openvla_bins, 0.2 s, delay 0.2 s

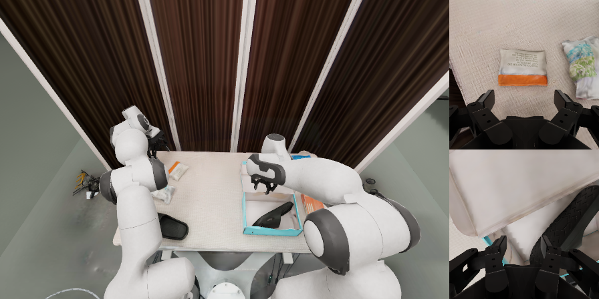R 189 204 1009, -6 78 63, 88 34 -34, 49. L -368 36 1190, 39 75 54, -47 66 -58, 85. Camera 1060, 3 -65 -76

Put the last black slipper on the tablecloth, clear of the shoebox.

155 138 117 135 156 151 149 128 128 128 128 128 128 255
